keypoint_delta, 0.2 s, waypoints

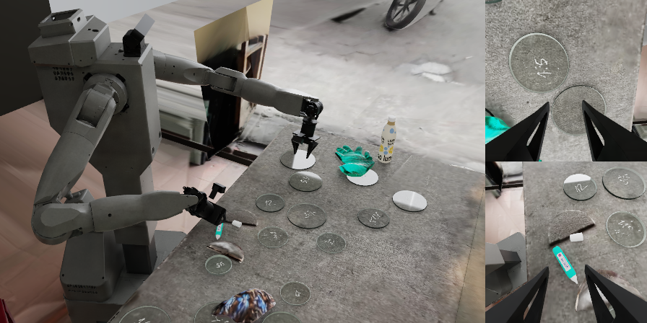R -92 1224 1429, 38 79 49, 80 0 -61, 56. L 254 1220 1840, -19 96 -19, -85 -7 52, 54. Base. Camera 1304, 0 56 83, 100 0 0

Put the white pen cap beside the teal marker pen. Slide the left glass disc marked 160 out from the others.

R500500499498498504505498498 L499500500498500502506499496 B520500521
